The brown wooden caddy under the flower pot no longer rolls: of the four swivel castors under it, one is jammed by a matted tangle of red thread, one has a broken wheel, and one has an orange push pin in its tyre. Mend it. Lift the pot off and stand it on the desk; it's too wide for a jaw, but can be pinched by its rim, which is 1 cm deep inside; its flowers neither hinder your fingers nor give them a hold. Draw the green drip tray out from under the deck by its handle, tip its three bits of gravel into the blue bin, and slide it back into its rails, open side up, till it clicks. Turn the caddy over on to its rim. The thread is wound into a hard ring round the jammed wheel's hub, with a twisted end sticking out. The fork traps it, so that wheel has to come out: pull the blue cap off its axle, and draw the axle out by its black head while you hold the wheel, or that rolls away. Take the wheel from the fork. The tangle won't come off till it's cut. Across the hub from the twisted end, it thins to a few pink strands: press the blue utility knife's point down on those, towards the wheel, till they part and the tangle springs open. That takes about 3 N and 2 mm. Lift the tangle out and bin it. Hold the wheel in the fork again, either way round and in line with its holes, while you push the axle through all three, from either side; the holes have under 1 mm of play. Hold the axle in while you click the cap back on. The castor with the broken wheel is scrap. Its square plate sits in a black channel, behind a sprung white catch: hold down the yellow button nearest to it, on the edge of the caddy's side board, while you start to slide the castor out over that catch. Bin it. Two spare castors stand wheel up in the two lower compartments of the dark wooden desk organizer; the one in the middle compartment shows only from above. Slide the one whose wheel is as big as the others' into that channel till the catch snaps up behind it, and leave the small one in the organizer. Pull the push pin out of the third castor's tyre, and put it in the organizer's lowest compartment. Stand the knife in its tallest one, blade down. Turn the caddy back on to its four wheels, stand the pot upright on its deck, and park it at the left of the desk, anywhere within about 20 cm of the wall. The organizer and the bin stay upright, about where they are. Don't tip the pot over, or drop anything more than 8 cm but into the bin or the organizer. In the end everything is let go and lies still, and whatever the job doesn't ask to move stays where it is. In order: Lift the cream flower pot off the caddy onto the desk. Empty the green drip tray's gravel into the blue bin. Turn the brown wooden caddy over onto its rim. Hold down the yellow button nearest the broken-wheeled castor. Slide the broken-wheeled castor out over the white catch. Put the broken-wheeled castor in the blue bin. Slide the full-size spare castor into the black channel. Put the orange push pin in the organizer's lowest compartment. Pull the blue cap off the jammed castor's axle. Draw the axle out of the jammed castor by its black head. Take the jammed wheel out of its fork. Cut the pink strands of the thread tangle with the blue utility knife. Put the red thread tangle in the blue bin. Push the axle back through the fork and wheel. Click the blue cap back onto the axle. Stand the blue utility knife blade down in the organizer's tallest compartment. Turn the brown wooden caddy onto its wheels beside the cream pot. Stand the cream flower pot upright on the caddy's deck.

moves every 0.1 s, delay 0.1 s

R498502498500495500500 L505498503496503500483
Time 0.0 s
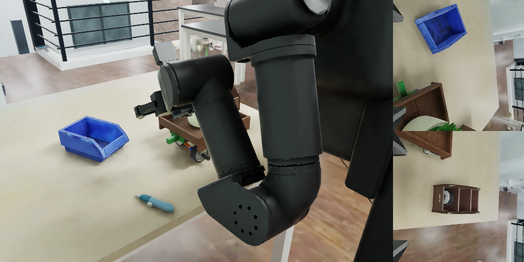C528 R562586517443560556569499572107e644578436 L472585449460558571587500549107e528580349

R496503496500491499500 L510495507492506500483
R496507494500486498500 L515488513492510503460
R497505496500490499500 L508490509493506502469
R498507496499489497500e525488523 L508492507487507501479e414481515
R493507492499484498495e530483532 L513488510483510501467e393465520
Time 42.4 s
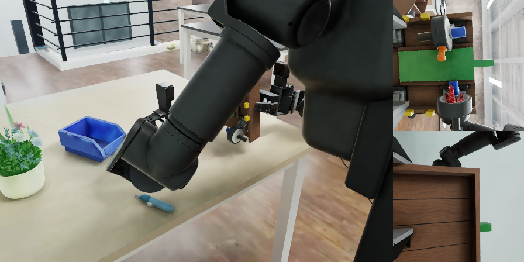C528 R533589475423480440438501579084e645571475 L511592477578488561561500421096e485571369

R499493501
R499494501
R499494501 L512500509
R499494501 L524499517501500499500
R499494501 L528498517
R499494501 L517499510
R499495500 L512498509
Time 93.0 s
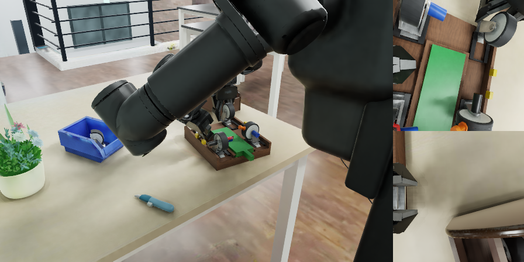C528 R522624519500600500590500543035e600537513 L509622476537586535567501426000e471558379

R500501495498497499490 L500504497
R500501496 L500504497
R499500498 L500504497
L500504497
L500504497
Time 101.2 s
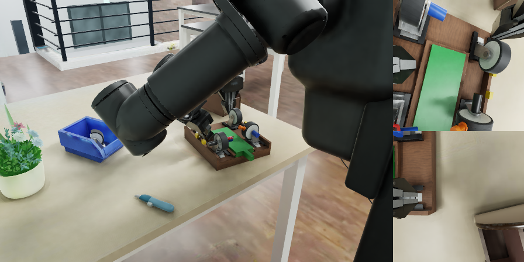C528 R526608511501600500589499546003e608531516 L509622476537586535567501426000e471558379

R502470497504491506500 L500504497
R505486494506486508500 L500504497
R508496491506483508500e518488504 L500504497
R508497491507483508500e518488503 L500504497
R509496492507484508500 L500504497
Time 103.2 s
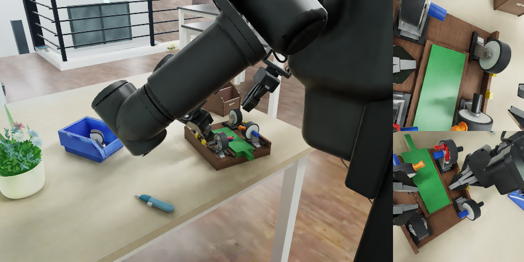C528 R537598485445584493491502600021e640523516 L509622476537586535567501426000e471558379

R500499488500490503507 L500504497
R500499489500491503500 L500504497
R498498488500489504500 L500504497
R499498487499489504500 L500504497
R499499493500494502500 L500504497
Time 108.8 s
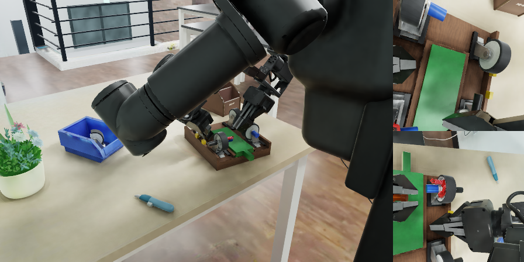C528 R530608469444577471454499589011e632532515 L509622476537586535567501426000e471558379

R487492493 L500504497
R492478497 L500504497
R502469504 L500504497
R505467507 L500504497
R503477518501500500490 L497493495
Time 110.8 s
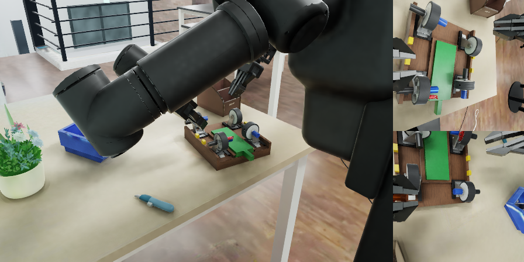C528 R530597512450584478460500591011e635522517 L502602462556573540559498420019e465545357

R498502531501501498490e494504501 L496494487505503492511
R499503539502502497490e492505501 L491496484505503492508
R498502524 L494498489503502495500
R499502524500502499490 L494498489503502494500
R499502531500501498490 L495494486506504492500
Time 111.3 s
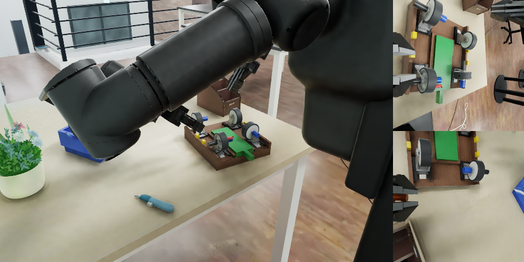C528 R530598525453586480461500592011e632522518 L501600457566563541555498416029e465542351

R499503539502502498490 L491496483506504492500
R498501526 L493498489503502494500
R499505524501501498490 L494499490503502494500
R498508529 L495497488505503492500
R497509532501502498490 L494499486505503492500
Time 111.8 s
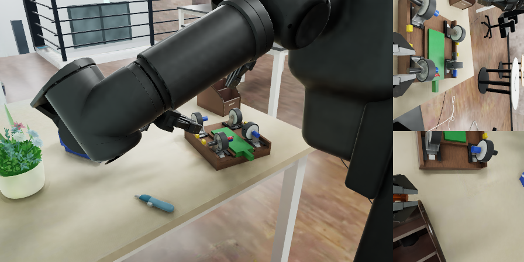C528 R529600539455587482462500593011e627523518 L499597450576549542549500413029e466542348

R499506520 L496500492502502496500
R497510509 L501507499
R496515506 L504510503501500499500
R497518504 L505512502
R498515503 L504511501
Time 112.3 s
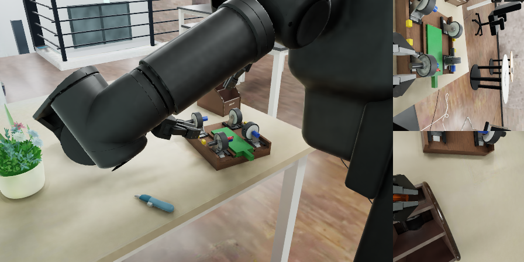C528 R528605548456588483464499593011e622525519 L498600448580543542546500411029e468544348

R498511503 L503509501
R499509502 L503507501
R499508502 L503505500
R499507502 L502505500500501499500
R498507501 L502505500e505508502
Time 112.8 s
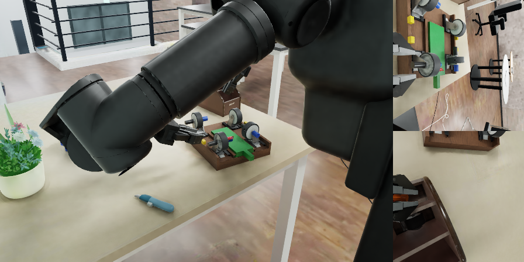C528 R527610549456588483464500593011e619527518 L500604448580543542546500411029e469547349

R498507501 L502505501
R499506501 L501503501
R500504500500500499514
R500502500500500499509
R499500500500500500507
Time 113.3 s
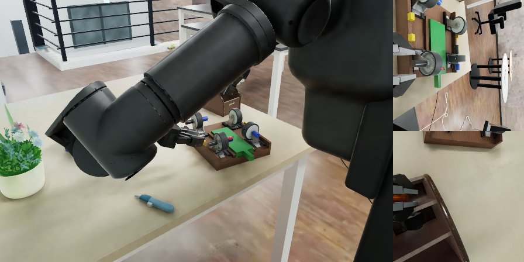C528 R527612549456588483464500593019e618529518 L501606448581542541546499411029e470550349

Re500505499
hold
hold
hold
hold
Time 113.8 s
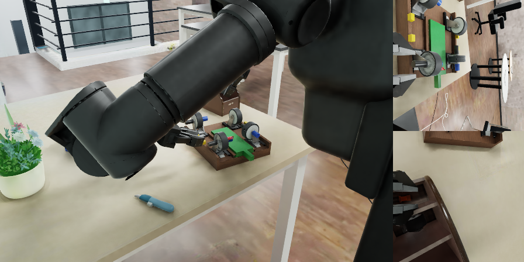C528 R527612550456588483464500593019e619528518 L501606448581543541546500411029e470550349

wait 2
R501486497
R503472495
R504460488502499502500
R505459479504498504500
R504474469507497506500
R503489465509497507500
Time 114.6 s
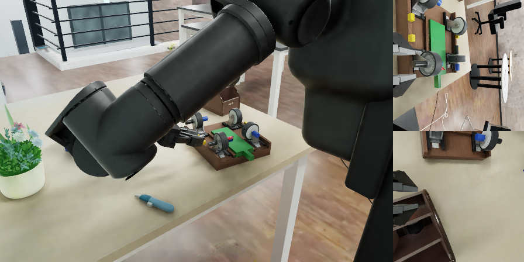C528 R529597542452587488463492593019e628524518 L501606448581543541546500411029e470550349

R504498460508497507500
R504500472505498505500
R504500473505498504506e517507493
R503499469507498506506
R503499460508497507505
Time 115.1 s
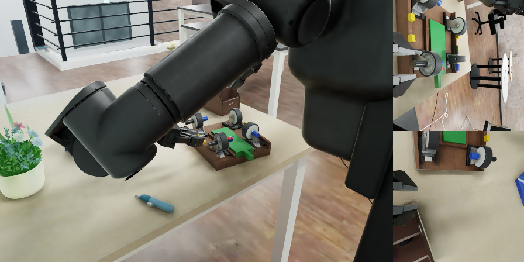C528 R530596529445583497462478590022e639524516 L501606448581543541546500411029e470550349

R504501472505498504500
R504500472505498504500
R504500469508498506500
R505501460508497507500
R505502471505498504500
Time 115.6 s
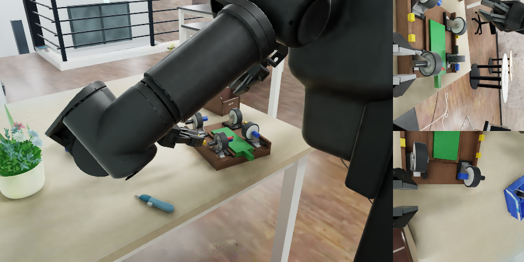C528 R531595511434575507462459583025e646526512 L501606448581543541546500411029e470550349

R505502472505498504505
R504500469508498506505
R506501459507497506500
R505502470504497504500
R504502471505497504500
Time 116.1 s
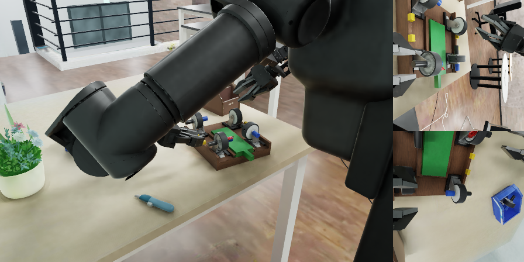C528 R533595496428568512463447576029e648530510 L501606448581543541546500411029e470550349

R504500469508498505500
R504501457507497506500e496522493
R503501469504498504500e498518494
R505503468504498504500
R503499467508498506500
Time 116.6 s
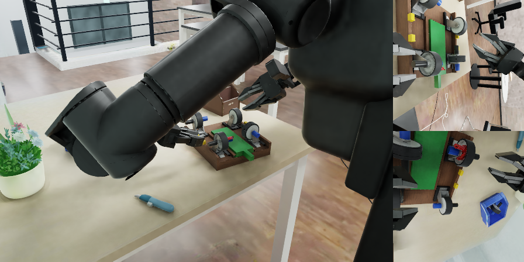C528 R534594484422559519467435568029e647536508 L501606448581543541546500411029e470550349

R505502456507496506500
R503502468504497504500
R502509470503497502500
R498511469505498504500
R499516465504498503500
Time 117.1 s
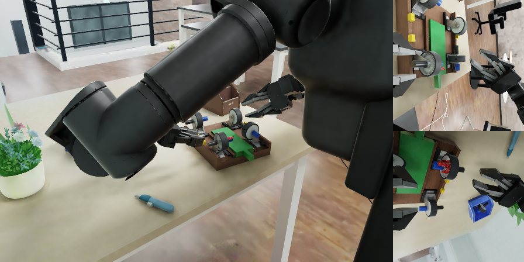C528 R535594469415548523472424558029e642546506 L501606448581543541546500411029e470550349

R498520474
R496520484
R496518491
R496514492
R497511493
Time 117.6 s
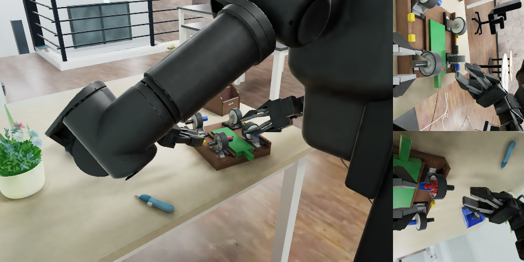C528 R533602460414546523473422556029e635556501 L501606448581543541546500411029e470550349

R497509495
R498508496
R498507496
R498506496
R498506497
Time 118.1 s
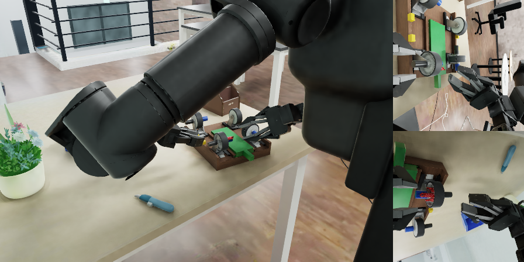C528 R532606457414546523472422556029e632558499 L501606448581543541546500411029e470550349

R498506497
R499504498
R500502499
hold
hold
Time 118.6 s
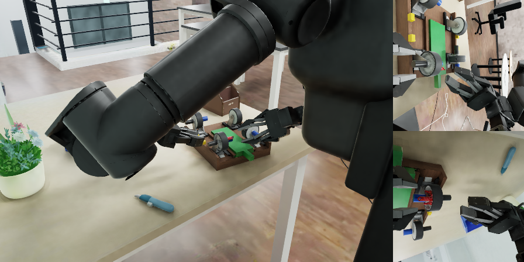C528 R531607457414546523472422556029e632559499 L501606448581543541546500411029e470550350

R493505503498500499500 L507504505501500500500
R487508506495500498500 L514508508501501501500
R485507508495501498500 L517508508
R491503506 L510504505
R493503503 L508503505
R493505501 L508504505
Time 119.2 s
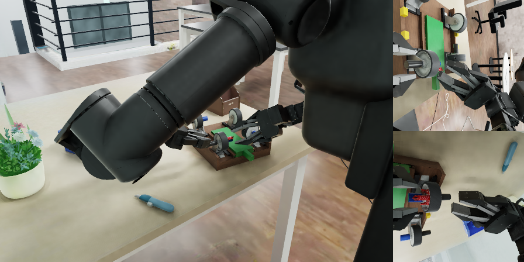C528 R527610459415549520471426560029e630559499 L506609451580543541545501411029e472553351

R493505502 L509503504
R494504502 L507502503
R495503502 L506502503
R495503501 L506503503
R495503501 L506503503
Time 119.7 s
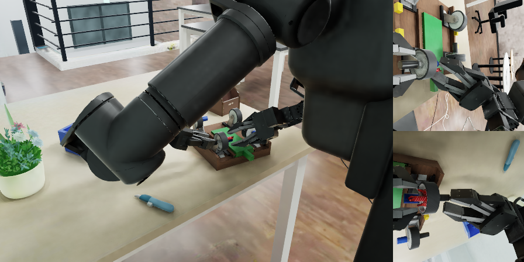C528 R524612459416550520471426560029e628560499 L509610453581543541545501411029e473555353

R495503501 L506503503
R497502501 L504501502
hold
R499501500500500499471 L500499501501501500471
R500501500500500499471 L500500501501501500471
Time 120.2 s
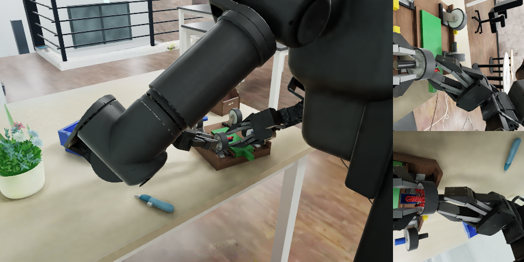C528 R523612459416550520471426560024e627560499 L511611454581543541545501411024e473556353

R499500500500500500482 L500500501501500500481
R500500500500499500485 L500500500500500500487
R500500500500499500485 L500500500500500500487
R500500500500500500485 L501500500500500500487
hold
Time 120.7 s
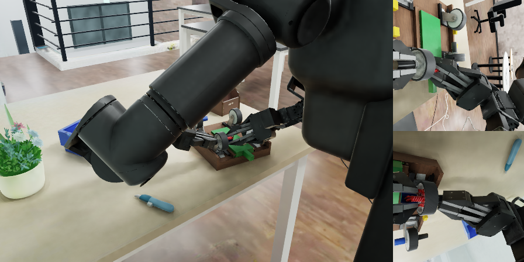C528 R523612460416550520470426560017e627560499 L511611454581543541544501410013e473556354

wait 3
R502500500
R504500502
R508500504
R510500505
R509498506496500497490
R506495505492500495490
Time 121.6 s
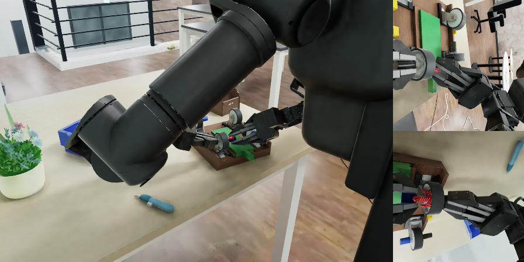C528 R526613461416551519469427561017e630558500 L511611454581542541544501410013e473556354

R501490507489501493490
R499489507486502491490
R497486509485502491490
R497486510485502491490
R495490517485502490490
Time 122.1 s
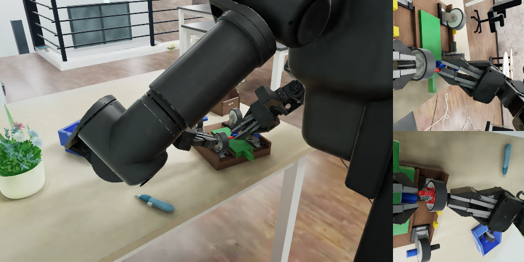C528 R527610462427568506460450577016e633554503 L511611454581543541544501410013e473556354

R491494525485502490490
R489498532486503491490
R489499533486503491490
R490500533485503490490
R489499532487503490490e488495506
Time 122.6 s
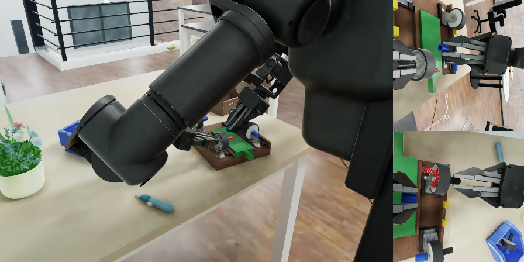C528 R525609472441579485455483588016e631549507 L511611454581543541544501410013e473556354

R491498521492502494490e491499502
R494505510496501498490
R498513504
R500515503
R501512501499500499490
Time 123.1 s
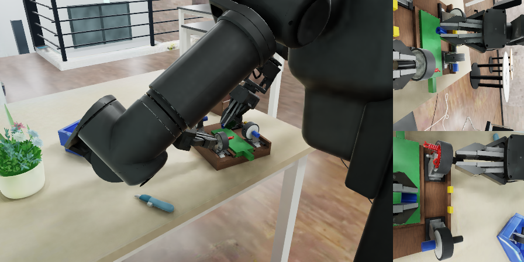C528 R521611479447582478456496590016e628548508 L511611454581543541544501410013e473556354

R500510501
R500508501499501499490
R500508500
R500507501
R500507501499500499490
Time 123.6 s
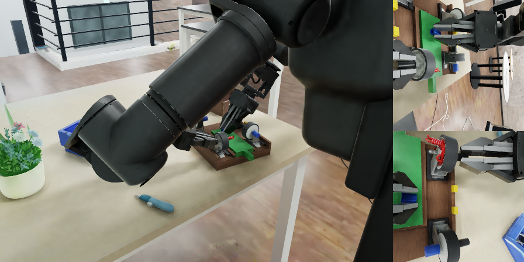C528 R521615479447582477456497590016e628549508 L511611454581543541544501410013e473556354

R500506501
R500504501
hold
R500501500500500500514
R500501500500500500513
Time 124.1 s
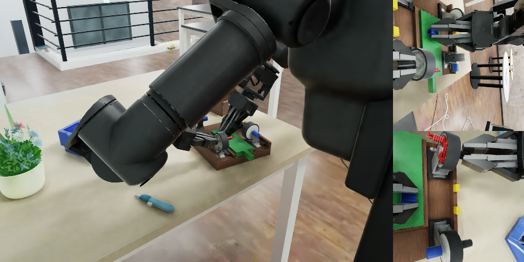C528 R521617480448582476456498590017e627550507 L511611454581543541544501410013e473556354

R500501501500500500511
hold
hold
hold
hold
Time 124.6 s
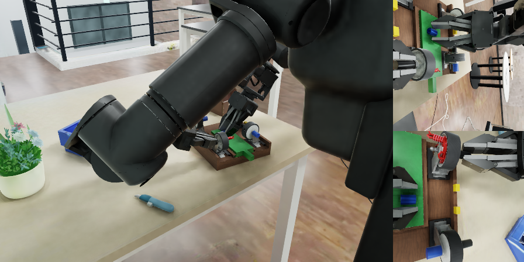C528 R521617480448582476456498590028e627550508 L511611454581543541544501410013e473556354

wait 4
R500487500
R500473500
R497468492503496498510
R496473485507493496510
R492480474509489494521
R493487470510488492516
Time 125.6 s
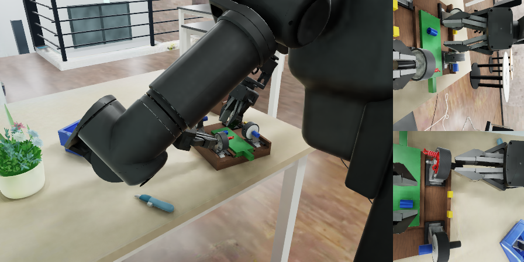C528 R522608476455587478451496587039e620547509 L511611454581543541544501410013e473556354

R493490470509488493519
R494492474508490494511
R496494480507492495507
R497496488503495497500e478489502
R498497492503496498500e482486503
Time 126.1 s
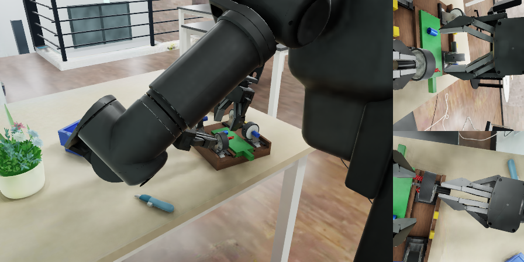C528 R520604464468594484436492577060e600546508 L511611454581543541544501410013e473556354

R498497495505497497500
R498497490503496497500
R498498491502497498500e484489500
R499498494503497498500e486486502
R498498496503497498500
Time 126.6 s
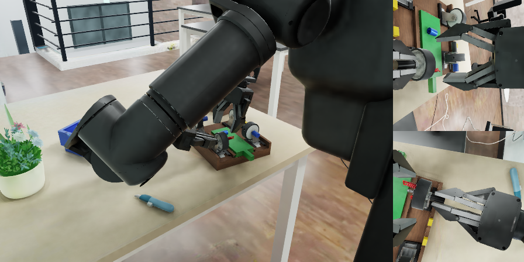C528 R519603460473596487432491573060e592541508 L511611454581543541544501410013e473556354

R499498495502497498500
R499499494502498498500
R500499496507477501514e485441515
R499499499512455505514e486409521
R506499510517444506510e490406514
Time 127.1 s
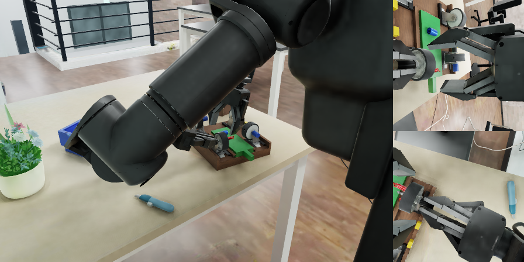C528 R516602455475596487418486555068e585530509 L511611454581543541544501410013e473556354

R511502511518446504500
R507502508517448504500
R506502505515447504500
R504502508515448504500e495472493
R502501509515449505500e495483494
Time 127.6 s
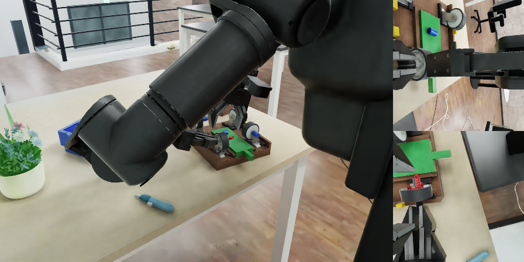C528 R518602456476596488414473456074e580496510 L511611454581543541544501410013e473556354

R501501504513450505500
R500500504514449505500
R499500504514448506500e487492489
R499500503514449505500e491499493
R498500499512450505500
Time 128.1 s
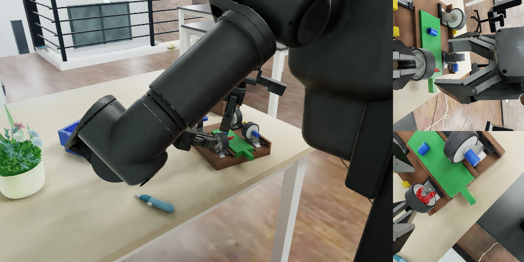C528 R519603459477597490491488401074e575488505 L511611454581543541544501410013e473556354

R498499497512448505500
R499498500507470503500e495499496
R500498499502492501500e502506504
R500500497
R499500497
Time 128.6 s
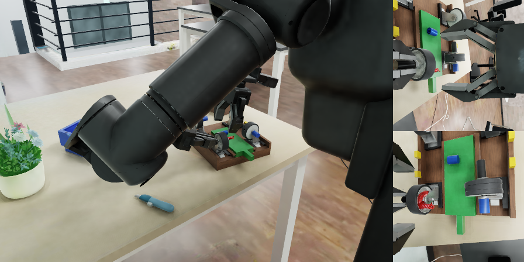C528 R519603459477597490544502410074e571489502 L511611454581543541544501410013e473556354

R500500498
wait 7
R498509497499501500500
R495517496
R496516497499501501500e501528509
R497513498e505530511
R497512497
